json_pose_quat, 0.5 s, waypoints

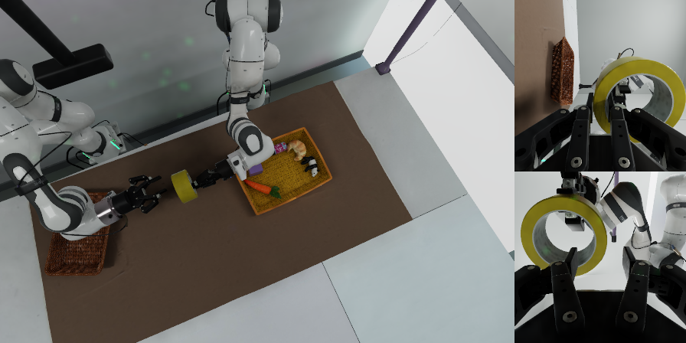R 429 -101 294, -10 99 0, -99 -10 0, 51. L 466 -9 245, 12 -99 0, 0 0 100, 20. Camera 767 131 1204, -26 11 -96, 38 92 0
{"right": {"position": [0.429, -0.101, 0.294], "rotation": [0.474, -0.525, 0.472, 0.526], "gripper": 0.051}, "left": {"position": [0.466, -0.009, 0.245], "rotation": [0.705, 0.706, 0.043, 0.043], "gripper": 0.020}}

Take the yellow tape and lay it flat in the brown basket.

{"right": {"position": [0.423, -0.040, 0.294], "rotation": [0.479, -0.521, 0.477, 0.522], "gripper": 0.050}, "left": {"rotation": [0.706, 0.706, 0.043, 0.042], "gripper": 0.000}}
